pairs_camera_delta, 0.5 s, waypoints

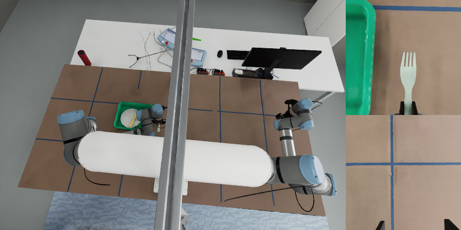R 878 37 1515, 5 36 93, 100 5 -7, 87. L -116 76 1629, -1 39 92, 100 9 -2, 14. Camera 1610, 1 -39 -92

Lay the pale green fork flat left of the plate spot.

L: position x=+3 y=+2 z=+0 rotation rx=+0.0 ry=-0.1 rz=-0.1 grip=-14
